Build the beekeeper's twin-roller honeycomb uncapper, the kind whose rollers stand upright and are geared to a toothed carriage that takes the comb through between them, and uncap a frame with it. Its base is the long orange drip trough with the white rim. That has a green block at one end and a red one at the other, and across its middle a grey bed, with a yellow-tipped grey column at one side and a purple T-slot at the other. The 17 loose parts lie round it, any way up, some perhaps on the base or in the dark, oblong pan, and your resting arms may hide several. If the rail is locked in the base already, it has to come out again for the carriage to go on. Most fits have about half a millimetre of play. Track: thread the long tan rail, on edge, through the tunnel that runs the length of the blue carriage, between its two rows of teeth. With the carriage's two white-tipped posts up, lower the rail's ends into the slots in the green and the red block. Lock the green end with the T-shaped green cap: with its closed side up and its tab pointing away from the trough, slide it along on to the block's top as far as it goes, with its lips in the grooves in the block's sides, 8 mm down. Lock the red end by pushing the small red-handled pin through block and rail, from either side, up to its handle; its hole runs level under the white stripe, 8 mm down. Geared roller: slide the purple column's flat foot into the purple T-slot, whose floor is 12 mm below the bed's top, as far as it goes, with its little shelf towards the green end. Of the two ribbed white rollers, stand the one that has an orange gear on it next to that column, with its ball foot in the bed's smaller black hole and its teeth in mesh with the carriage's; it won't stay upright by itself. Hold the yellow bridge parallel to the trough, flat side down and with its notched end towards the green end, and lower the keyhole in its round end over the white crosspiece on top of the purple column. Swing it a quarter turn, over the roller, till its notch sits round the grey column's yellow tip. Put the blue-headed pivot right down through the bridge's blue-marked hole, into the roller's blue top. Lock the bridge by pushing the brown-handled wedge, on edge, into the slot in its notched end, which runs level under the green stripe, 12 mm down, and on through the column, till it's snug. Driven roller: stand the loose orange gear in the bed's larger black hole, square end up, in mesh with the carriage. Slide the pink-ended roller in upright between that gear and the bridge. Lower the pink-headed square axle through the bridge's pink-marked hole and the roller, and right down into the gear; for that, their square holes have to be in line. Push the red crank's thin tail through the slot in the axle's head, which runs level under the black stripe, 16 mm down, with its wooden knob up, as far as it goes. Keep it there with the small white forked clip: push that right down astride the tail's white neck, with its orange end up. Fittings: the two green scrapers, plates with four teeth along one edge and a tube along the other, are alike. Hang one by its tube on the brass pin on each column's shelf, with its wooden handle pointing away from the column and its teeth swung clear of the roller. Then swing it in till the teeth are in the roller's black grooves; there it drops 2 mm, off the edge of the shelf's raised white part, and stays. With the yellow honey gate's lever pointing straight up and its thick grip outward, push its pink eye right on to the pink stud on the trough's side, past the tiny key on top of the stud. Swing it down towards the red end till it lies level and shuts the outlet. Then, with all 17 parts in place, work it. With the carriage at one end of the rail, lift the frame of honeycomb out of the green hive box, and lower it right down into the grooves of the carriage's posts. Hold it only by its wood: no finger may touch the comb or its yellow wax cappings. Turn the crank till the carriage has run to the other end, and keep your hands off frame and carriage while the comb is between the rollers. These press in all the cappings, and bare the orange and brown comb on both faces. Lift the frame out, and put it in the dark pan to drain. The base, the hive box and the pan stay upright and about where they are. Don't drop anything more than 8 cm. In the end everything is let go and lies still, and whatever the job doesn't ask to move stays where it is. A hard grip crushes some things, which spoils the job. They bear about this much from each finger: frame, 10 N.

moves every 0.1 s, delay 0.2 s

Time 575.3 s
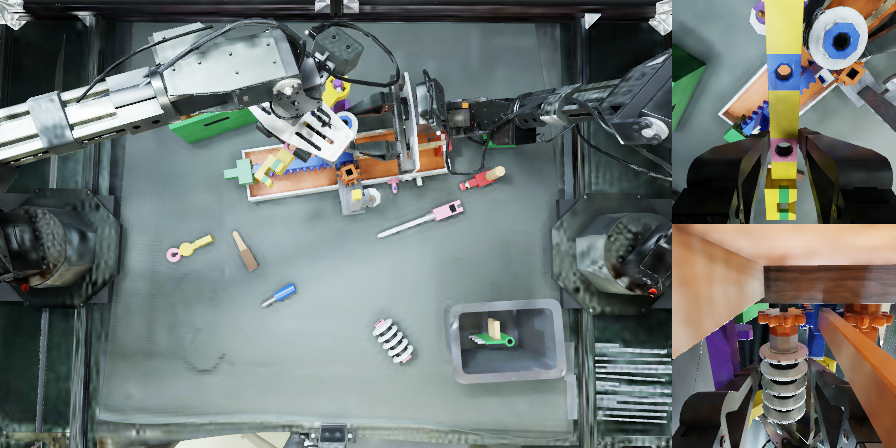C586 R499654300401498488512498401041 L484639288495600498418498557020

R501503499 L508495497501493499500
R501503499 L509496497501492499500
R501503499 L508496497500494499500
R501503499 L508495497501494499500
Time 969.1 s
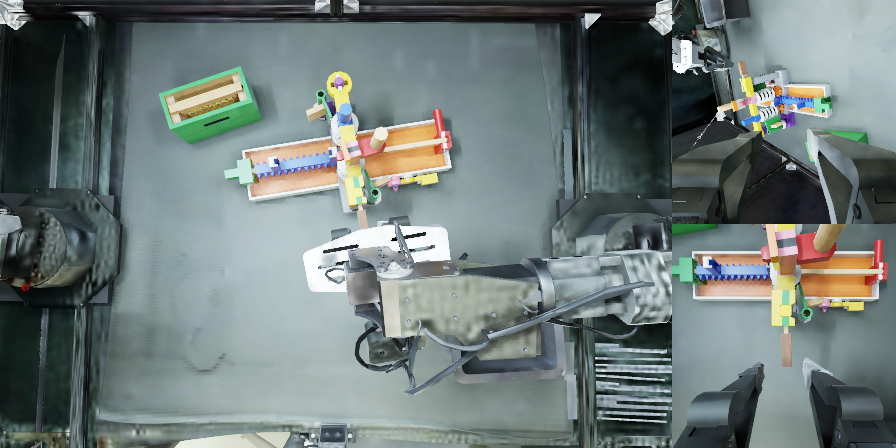C586 R505626260495596526599501515034 L419593257573568501568427494034

R502511503 L508507497500500504500
R503512504 L508508496500501504500
R503514505 L508508496500501505500
R503514505 L507508497499500505500
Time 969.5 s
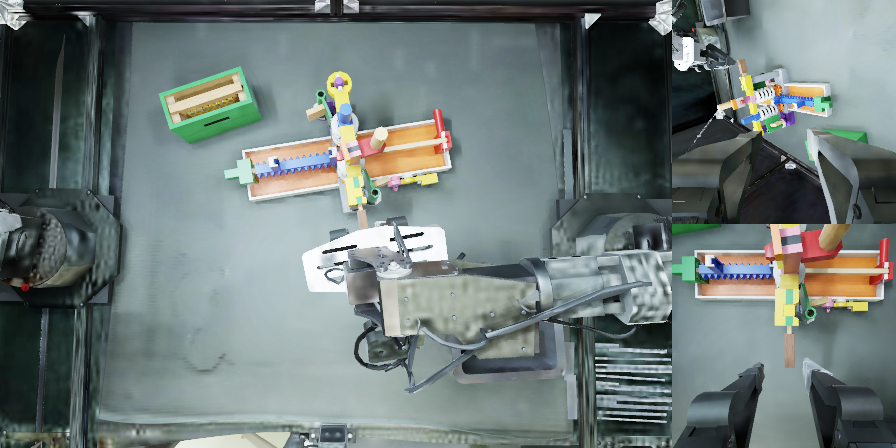C586 R504628260494596526599502516034 L420593257574568501568427494034

R503515505 L507508497499500505500
R503516506500502498500 L508507498499500504500
R503515506500502497500 L508507497499500504500
R504516507500502497500 L508507497499500504500
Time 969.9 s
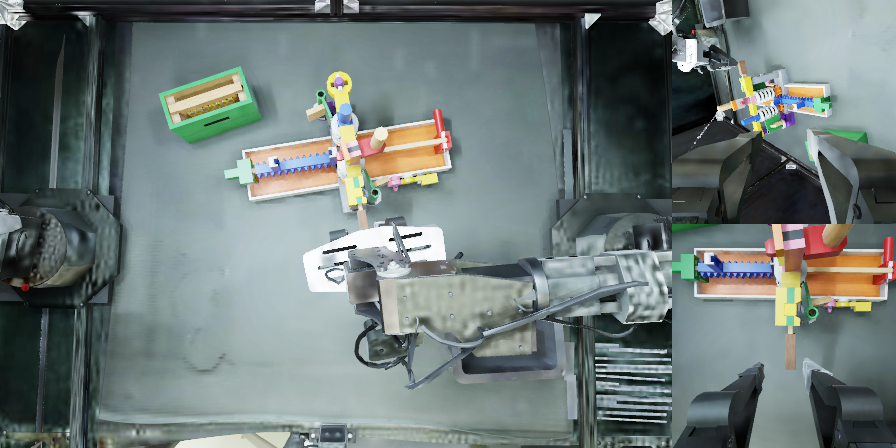C586 R504630260493596526599502517034 L419593257573568501568427494034

R504517507500502497500 L508507497499501504500
R504516507500502497500 L508508497499501505500
R504517507500502497500 L508508498499500505500
R504518507500502497500 L508507498499499504500
